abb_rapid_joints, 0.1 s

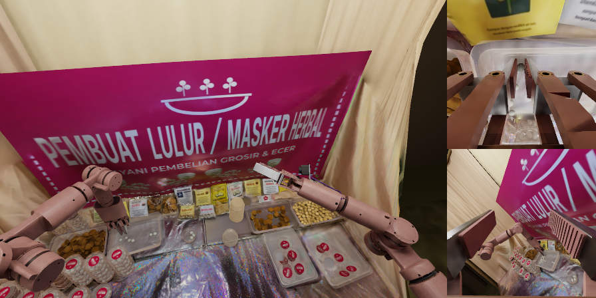R joints -98 79 88 -113 107 40 -40, 450 -87 454, 46 88 13, 71 -28 -65, 68. L joints -117 -92 97 -57 -10 81 -37, 514 412 27, 0 1 -100, 30 -96 -1, 10. Torso joints 216. Base. Camera 57 1 833, 77 0 -63, 1 -100 0
T_ROB_R: MoveAbsJ [-97.8,79.2,87.5,-113.3,107.2,39.8,-40.4], vmax, fine, tool0;
T_ROB_R: g_MoveTo 68.1;
T_ROB_L: MoveAbsJ [-117.3,-92.1,97.1,-57.2,-9.7,81.5,-37.1], vmax, fine, tool0;
T_ROB_L: g_MoveTo 9.9;
Set_torso [216.0];
Set_base [0.0,0.0,0.0];

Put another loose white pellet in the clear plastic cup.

T_ROB_R: g_MoveTo 68.8;
T_ROB_L: MoveAbsJ [-117.5,-92.4,96.7,-64.9,-9.6,89.6,-37.9], vmax, fine, tool0;
T_ROB_L: g_MoveTo 7.8;
